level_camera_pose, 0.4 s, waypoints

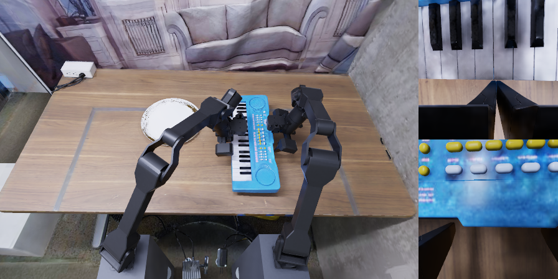R 279 765 522, -29 96 -3, 2 4 100, 86. L 96 761 526, 30 94 19, -3 21 -98, 0. Camera 822, 2 83 56, 100 -3 0
R570691380471596497502504600086 L524690382530594519497521402000

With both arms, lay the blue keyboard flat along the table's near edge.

R569691381471596498502503600086 L524690382530594519497520402000
